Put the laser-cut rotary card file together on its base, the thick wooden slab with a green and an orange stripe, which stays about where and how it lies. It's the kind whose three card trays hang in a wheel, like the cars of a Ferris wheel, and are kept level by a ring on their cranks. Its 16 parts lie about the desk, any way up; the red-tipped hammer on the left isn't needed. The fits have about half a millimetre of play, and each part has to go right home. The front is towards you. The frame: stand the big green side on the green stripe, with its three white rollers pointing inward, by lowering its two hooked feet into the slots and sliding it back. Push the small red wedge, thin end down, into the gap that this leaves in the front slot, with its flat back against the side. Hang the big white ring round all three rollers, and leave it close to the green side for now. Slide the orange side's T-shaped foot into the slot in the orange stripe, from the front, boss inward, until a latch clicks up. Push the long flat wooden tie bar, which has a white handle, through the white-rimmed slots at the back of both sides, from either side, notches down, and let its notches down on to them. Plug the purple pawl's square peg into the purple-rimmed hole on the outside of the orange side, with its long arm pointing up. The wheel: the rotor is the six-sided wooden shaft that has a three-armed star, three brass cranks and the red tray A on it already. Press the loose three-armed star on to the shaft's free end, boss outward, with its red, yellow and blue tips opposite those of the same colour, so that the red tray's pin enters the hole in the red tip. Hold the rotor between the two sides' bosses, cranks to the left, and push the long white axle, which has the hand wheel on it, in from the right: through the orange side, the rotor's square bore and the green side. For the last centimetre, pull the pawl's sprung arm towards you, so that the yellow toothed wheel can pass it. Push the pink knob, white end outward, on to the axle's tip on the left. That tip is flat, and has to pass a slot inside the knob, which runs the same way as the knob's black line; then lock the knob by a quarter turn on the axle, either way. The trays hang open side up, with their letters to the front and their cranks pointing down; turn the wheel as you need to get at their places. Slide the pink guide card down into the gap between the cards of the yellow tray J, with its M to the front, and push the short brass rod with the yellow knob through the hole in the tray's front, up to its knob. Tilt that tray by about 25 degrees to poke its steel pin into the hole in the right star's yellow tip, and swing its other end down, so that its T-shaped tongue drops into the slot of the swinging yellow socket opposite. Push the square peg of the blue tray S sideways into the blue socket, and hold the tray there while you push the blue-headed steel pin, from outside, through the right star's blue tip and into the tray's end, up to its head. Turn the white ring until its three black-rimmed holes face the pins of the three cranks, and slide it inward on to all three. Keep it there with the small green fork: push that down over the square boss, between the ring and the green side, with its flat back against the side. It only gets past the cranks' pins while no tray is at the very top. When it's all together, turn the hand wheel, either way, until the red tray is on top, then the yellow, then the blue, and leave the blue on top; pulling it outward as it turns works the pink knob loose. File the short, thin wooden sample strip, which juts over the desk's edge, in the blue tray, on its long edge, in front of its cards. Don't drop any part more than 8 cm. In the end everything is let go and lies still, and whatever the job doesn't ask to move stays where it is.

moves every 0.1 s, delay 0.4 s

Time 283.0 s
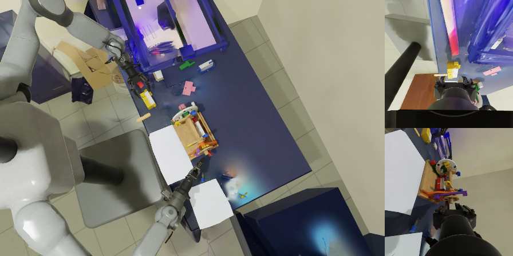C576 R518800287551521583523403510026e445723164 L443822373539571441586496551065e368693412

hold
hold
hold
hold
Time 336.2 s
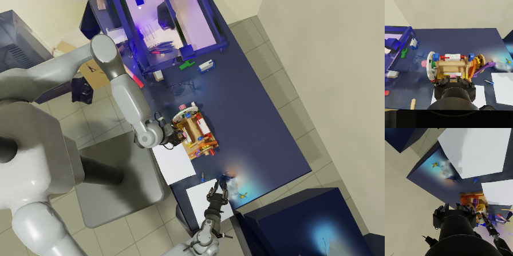C576 R542797261533553578406528521028e446715162 L496806315545586523546500411028e423709374

R509518488501510504500
R508519489501509504500
R515522484502514505500
R509518488501510504500
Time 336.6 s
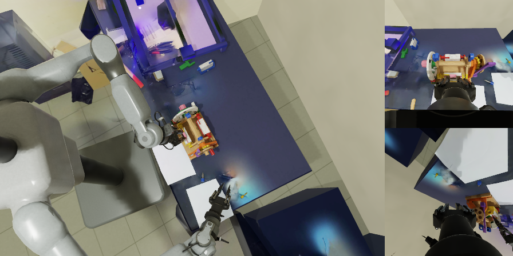C576 R547803256542555572409522537028e445716162 L496806315545586523546500411028e423709374

R508518489501510505500
R515521485502515506500
R510517489501510504500
R507516491501508503500
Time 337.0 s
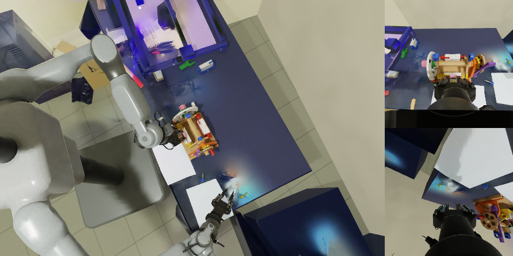C576 R551811250550556566416515551028e446719163 L496806315545586523546500411028e423709374

R511516489501510504500
R510518488501510504500
R506509495501506502500
R505508495500505502500
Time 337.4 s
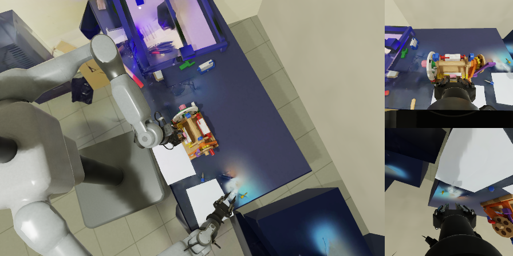C576 R556818245556558559424509564028e446721165 L496806315545586523546500411028e423709374

R506508494501506502500
R506508495501505502500
R504508495500504502500
R504505496500504501500
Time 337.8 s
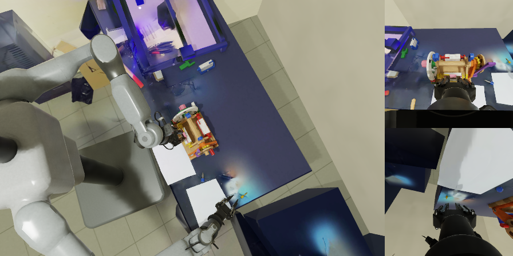C576 R559823241560560553431505572028e447723166 L496806315545586523546500411028e423709374

R504505497501504501500
R503505497501503501500
R503505497500503501500
R503504497500503501500
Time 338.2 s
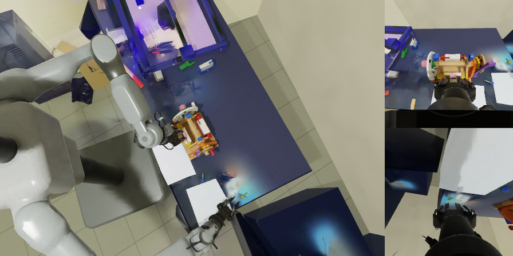C576 R561826239562562548437503577028e448725168 L496806315545586523546500411028e423709374

R502502499
hold
hold
hold
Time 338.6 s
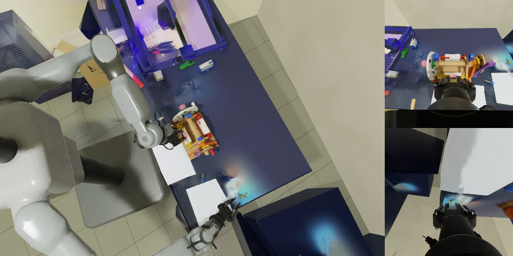C576 R562828238563562546439502580028e448726168 L496806315545586523546500411028e423709374

hold
R505505503
R509509506
R510510509
R508508508
R505505505
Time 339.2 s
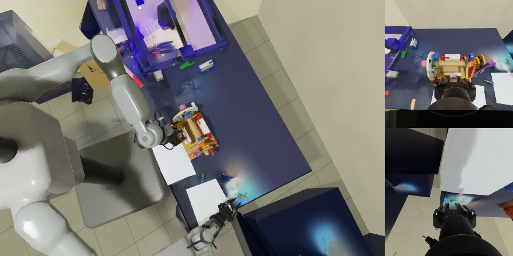C576 R563829237563562546440502580028e449726169 L496806315545586523546500411028e423709374

R504504504
R504504504
R504504504
R504504505
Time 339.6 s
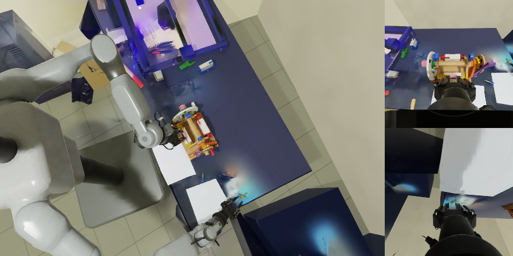C576 R567832240563563546440502580028e451729174 L496806315545586523546500411028e423709374

R504504504
R503504504
R502502503501500500472
R500501502501500500472
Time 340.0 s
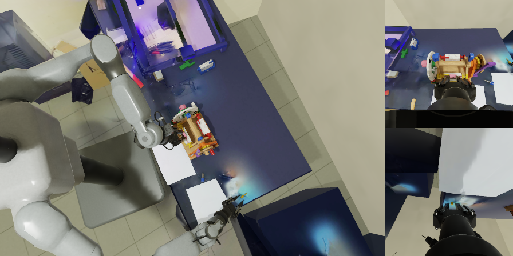C576 R568833241563563546440502580028e452731176 L496806315545586523546500411028e423709374

R500500500500500500482
R500500500500500500490
R500500500500500500490
R500500500500500500490
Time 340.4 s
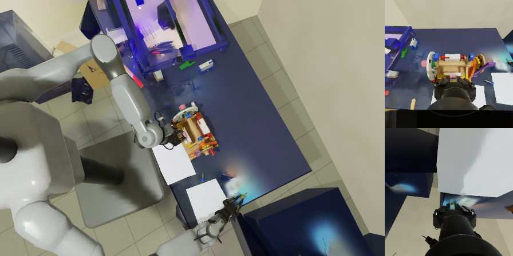C576 R569835242563562546440501580014e453732177 L496806315545586523546500411028e423709374

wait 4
R496484501
R491469502
R481468505500501499490
R472478506500503498490
R463488509
R472494507501501500490
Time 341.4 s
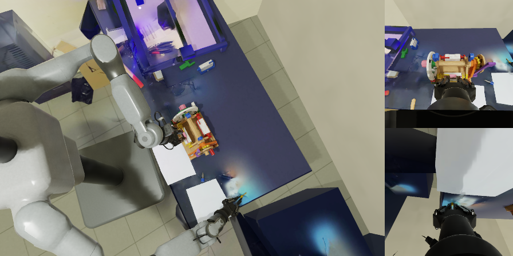C576 R567832242563563546441501580011e452730175 L496806315545586523546500411028e423709374

R475493504500502499490
R469492506500502499490
R461491510501502499490
R472495505
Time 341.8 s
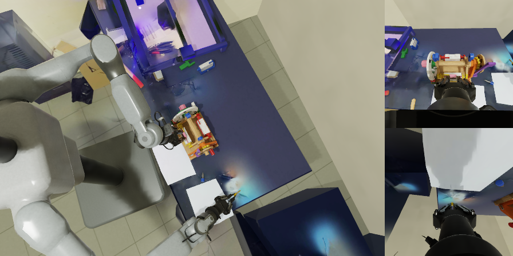C576 R556824245566562544443502582011e446724166 L496806315545586523546500411028e423709374

R472496506500501500490
R470492505500502499490
R461491511500502500490
R472495506
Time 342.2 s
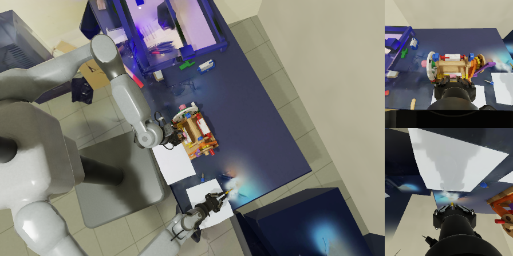C576 R545821248568560542446503584011e442721161 L496806315545586523546500411028e423709374

R473494508501501500490
R470492506500502499490
R461492510500502499490
R472494507
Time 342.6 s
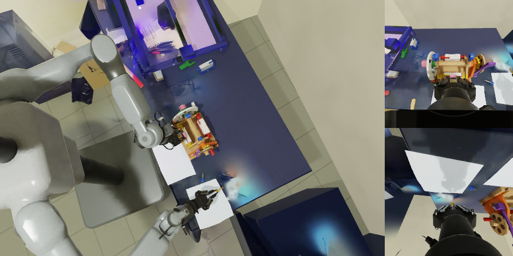C576 R535818250570560539449504586011e439719158 L496806315545586523546500411028e423709374

R472496509501501500490
R470494510
R462494516500501500490
R474496511
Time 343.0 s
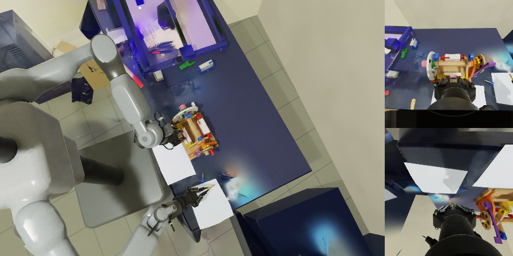C576 R524815252572559536452505588011e437717156 L496806315545586523546500411028e423709374

R476498518501500500490
R475498523502501499490
R468499531
R477500522
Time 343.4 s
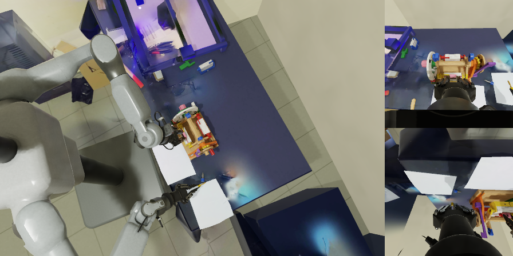C576 R513813256574558534455505589011e436718156 L496806315545586523546500411028e423709374

R483502525502499499490
R485503530
R478506538502499500490
R485503528
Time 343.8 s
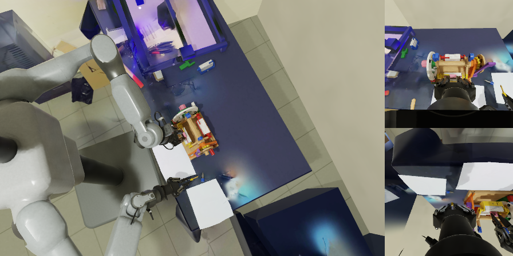C576 R504812263575557534456505590011e439722159 L496806315545586523546500411028e423709374

R485504528502498500490
R485504531502499499490
R482506538503499499490
R486504528
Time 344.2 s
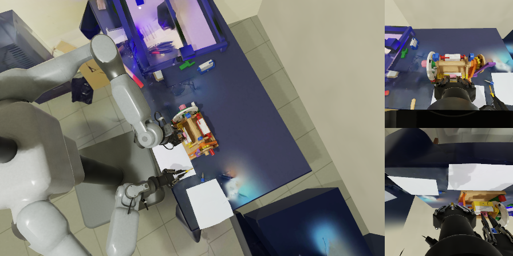C576 R499813273576555534456504590011e443730165 L496806315545586523546500411028e423709374

R486505528
R486505530502499499490
R483505537503498499490
R487505526
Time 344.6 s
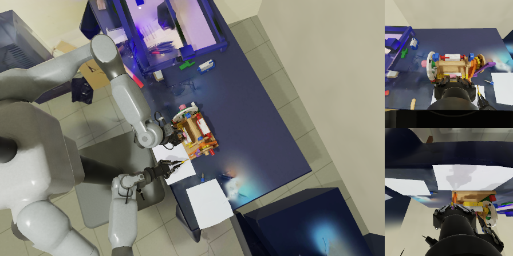C576 R493814285576553536456502590011e446738173 L496806315545586523546500411028e423709374

R489503523
R491502520501499499490
R491502520
R492503515
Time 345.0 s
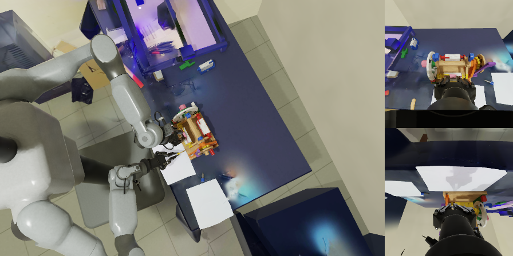C576 R489816295577552538455501589011e448746182 L496806315545586523546500411028e423709374

R493502512
R495501510
R496501508e494510504
R497501507501500499490e492510502
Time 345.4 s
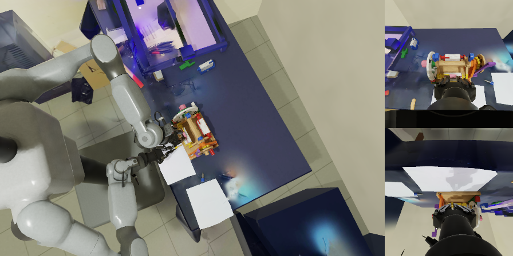C576 R485817302577551539454501589011e449750188 L496806315545586523546500411028e423709374

R496502506
R496502506
R498500507
R499500504
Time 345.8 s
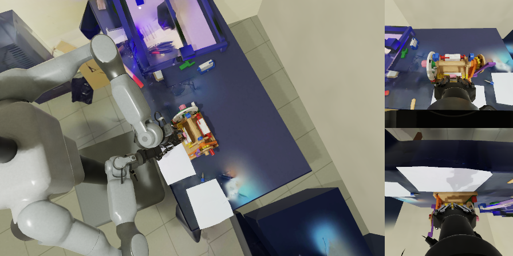C576 R484817306577550539454501589011e448753191 L496806315545586523546500411028e423709374

Re496503499
Re496503497
hold
hold
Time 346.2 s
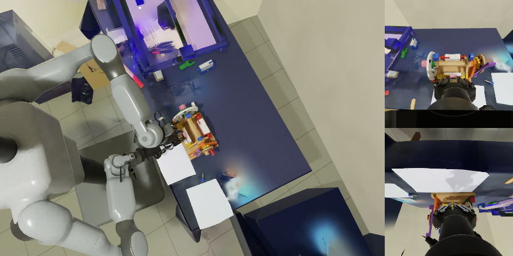C576 R482818308577550540454500589011e447756192 L496806315545586523546500411028e423709374

hold
hold
R505499502500500501490
R508499503
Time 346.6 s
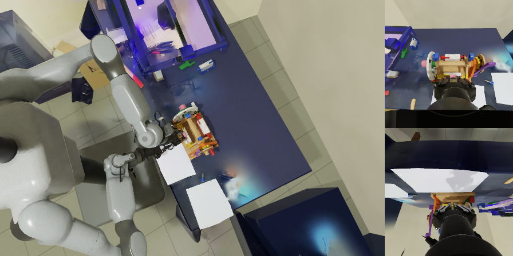C576 R482818308577550540454500589011e446756192 L496806315545586523546500411028e423709374

R509497502500500501490
R506499502
R506498502
R505499502e496505500
R504499503e495506500
R503501502
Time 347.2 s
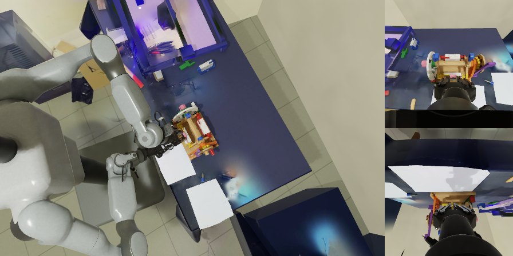C576 R484818309576551540454499589011e447756192 L496806315545586523546500411028e423709374

R503500503
R503500502
R503500502
R502499502
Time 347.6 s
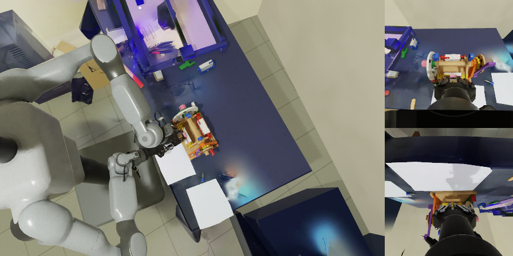C576 R486818310576551540454500589011e446756192 L496806315545586523546500411028e423709374

hold
hold
hold
R504500502
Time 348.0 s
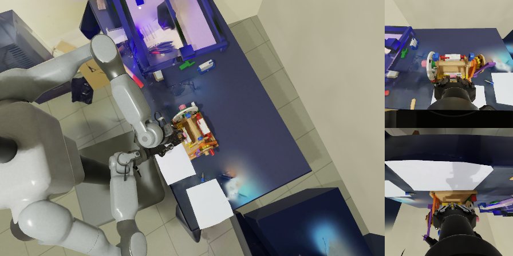C576 R487818311576551540454499589011e446757193 L496806315545586523546500411028e423709374

R507500504500501498490
R507500504
R504500503
R504500502
R504500501
R503500502
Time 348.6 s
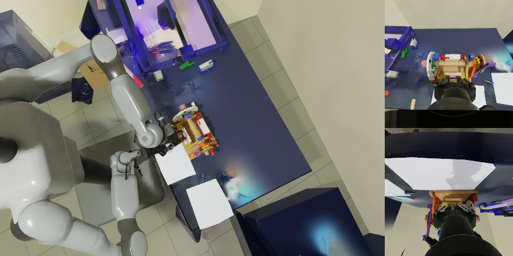C576 R489818311577550539454500589011e446757194 L496806315545586523546500411028e423709374

R503499502e496503498
R504499502e496503498
R505499501
R506499501
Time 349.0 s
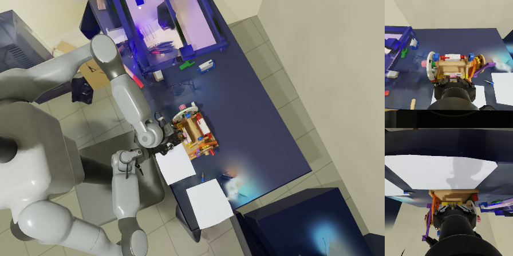C576 R490818312577550539455500589011e446757195 L496806315545586523546500411028e423709374

R506499502
R504499502
R502499502
R502499501
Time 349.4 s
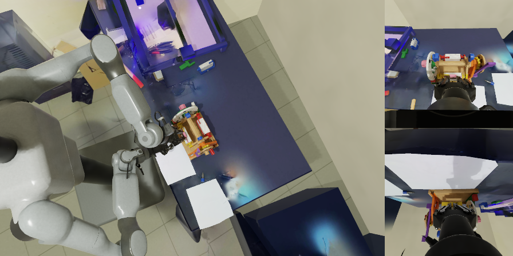C576 R491818313577550539455500589011e446758195 L496806315545586524546501411028e423709374

R502499501
R502499501
R502499501
R502499501
R502499501
R502499501
R502499501
R502499501
R502499501
R502499501
R502499501
R502499500
R501500500500500500514 L500500499500500500514
R500500500
R500500500500500500506 L500500500500500500506
L500501502
L500501502
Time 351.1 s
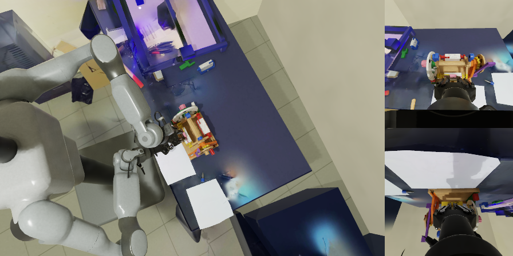C576 R492818313577550539455500589012e446758195 L496806315545586523546500411028e423709374

L500501502
L500501502
L500501502
R493496497 L497494500
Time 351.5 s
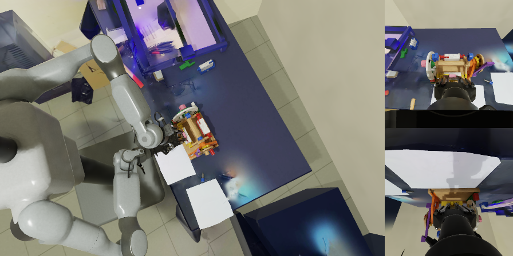C576 R492818313577550539455500589019e446758195 L496806314545586523545500411035e423709374

R488493495 L494488498
R487493494 L494484496
R489495494 L496486496
R491496495 L496490497
R492497496e492504494 L497492497
R494497497e492504494 L498493498
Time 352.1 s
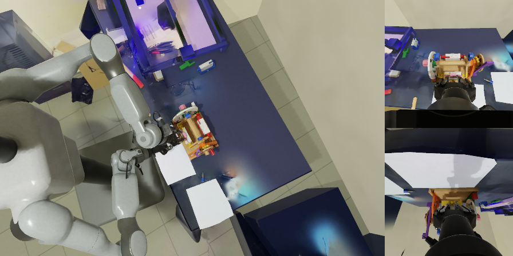C576 R490816312577550539455500589019e445758194 L494804314544586524546501411035e423708374

R495498496 L498492499
R495497497 L498492499e501490500
R495497497 L498493498e501489499
R496498498 L499494498
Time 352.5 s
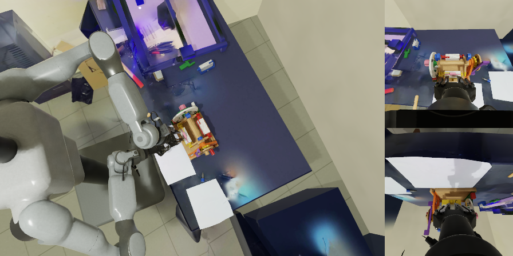C576 R486814311577550539455500589019e444758192 L493800313544586523546501411035e423706375

R498499498e494503496 L499497498
R499500498e494503496
hold
hold
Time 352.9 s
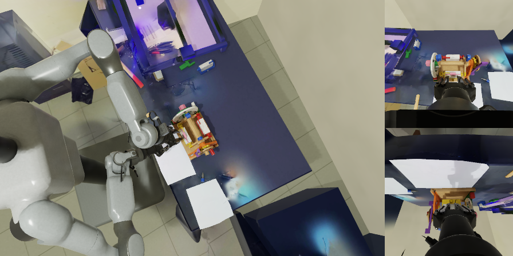C576 R485813310577550539455500589019e443759191 L492798313544586523546500411035e423704375

hold
hold
hold
hold
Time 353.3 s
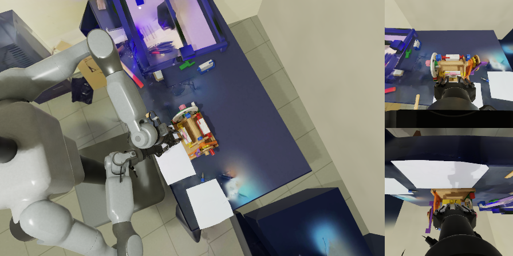C576 R485813309577550539455500589019e441760191 L492797313545586523546500411035e423702376

L503483515501500498524
L507466531502500496524
L510456541503499494517
L509456539503499494500
L508467535502500495500
L508476533502500495500
L506482532502499496500
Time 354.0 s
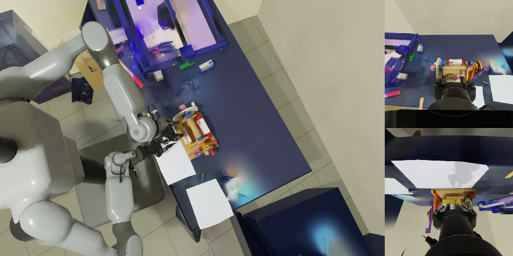C576 R485813309577550539455500589019e441760190 L494787323548584526546501411058e418697381

L504489520
L505501522502500497500
L507510528503500496500e489497509
L505515537503499497500e486500512
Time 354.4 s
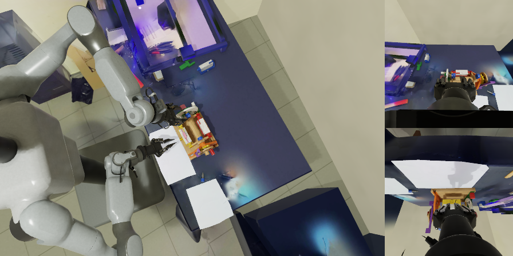C576 R485813309577550539455500589019e441760190 L497776337554579529547500412058e411691389

L504508524
L503512523501499498500
L505519524501500497500
L504526533502498497500
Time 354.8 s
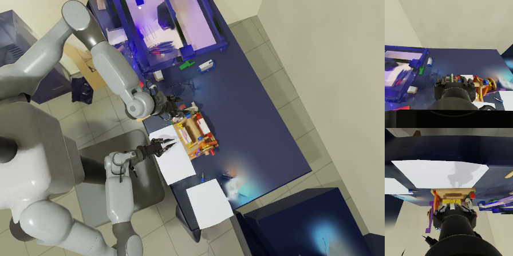C576 R485813309577550539455500589019e441760190 L500777346558576531547501411058e406691393

L502517522
L502517521501499498500
L506519526502500497500
L503527534503499498500
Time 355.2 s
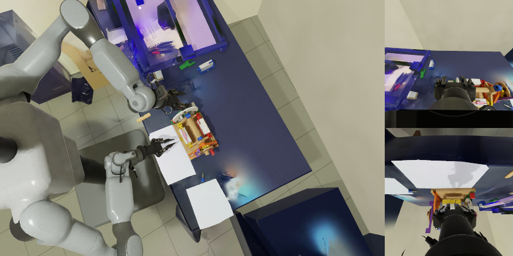C576 R485813309577550539455500589019e441760190 L502783356561572533547500412058e403693396

L502517522e493515506
L502517522501499498500e492516506
L506519525501499496500
L504525533502498497500
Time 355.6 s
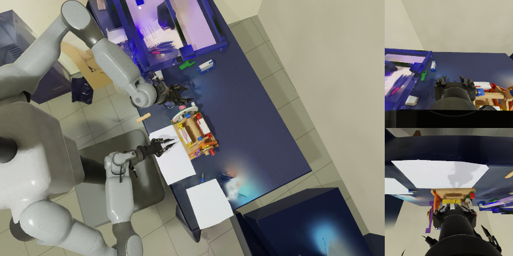C576 R485813309577550539455500589019e441760190 L504789364563569534547500412058e401696398

L501517522
L502516523502499498500
L506519526502500496500
L502527534502498497500e491522504
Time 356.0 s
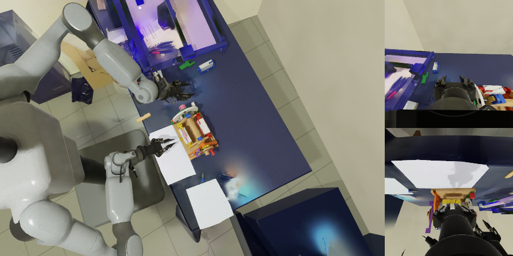C576 R485813309577550539455500589019e441760190 L506796373566566536548500412058e398701400

L501518524e493517503
L503517522501499498500
L507518525502500497500
L503525533503499497500
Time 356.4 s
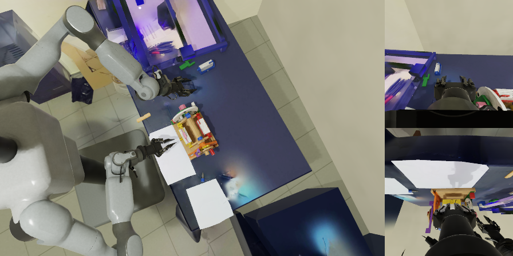C576 R485813309577550539455500589019e441760190 L508803382569562538548500412058e397706400

L501517523
L502517522502499498500
L506519525502499497500
L503524530502499497500e496523497
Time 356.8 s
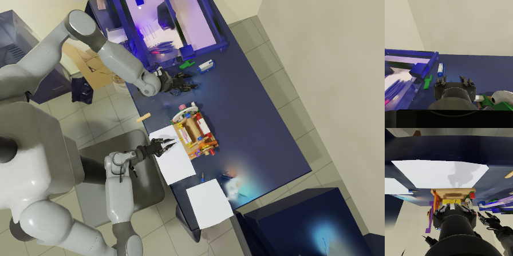C576 R485813309577550539455500589019e441760190 L510811393571558540549500413058e395712400

L502517523e495518499
L501514520501498499500
L503511518501499498500
L503511515
